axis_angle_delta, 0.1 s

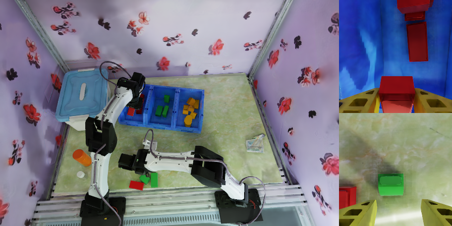R 194 82 57, 46 -9 -88, -15 -99 2, 44. L 480 179 110, 29 19 -94, -22 -94 -26, 31. Camera -105 -3 953, 53 -2 -85, -6 -100 -2

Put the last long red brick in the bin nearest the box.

right position: 0.5 0.9 -1.2; rotation: 0.66 0.04 0.75 1.3; gripper: 4.4
left position: 0.5 0.7 -4.5; rotation: -0.47 0.70 0.54 0.7; gripper: 0.0
